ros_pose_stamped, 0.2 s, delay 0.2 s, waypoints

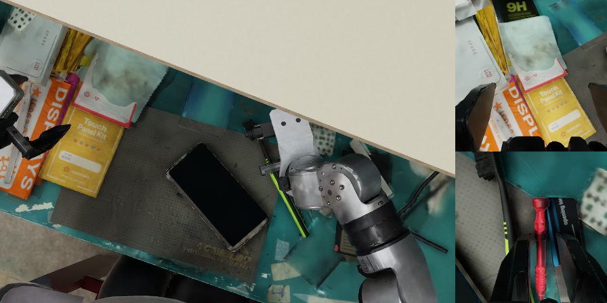R 273 -54 19, 23 16 -96, 57 -82 0, 21. L 217 276 143, 65 -35 -67, -47 -88 1, 80. Camera 132 -7 891, 14 5 -99, 34 -94 0
right_pose: {position: {x: 0.2730, y: -0.0537, z: 0.0188}, orientation: {x: -0.945, y: -0.295, z: -0.133, w: 0.042}}
right_gripper: {position: 0.0210}
left_pose: {position: {x: 0.2170, y: 0.2763, z: 0.1434}, orientation: {x: 0.888, y: -0.220, z: 0.390, w: 0.103}}
left_gripper: {position: 0.0804}

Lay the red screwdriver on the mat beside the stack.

right_pose: {position: {x: 0.2730, y: -0.0537, z: 0.0188}, orientation: {x: -0.945, y: -0.296, z: -0.133, w: 0.044}}
right_gripper: {position: 0.0000}
left_pose: {position: {x: 0.2175, y: 0.2766, z: 0.1434}, orientation: {x: 0.888, y: -0.220, z: 0.390, w: 0.103}}
left_gripper: {position: 0.0814}
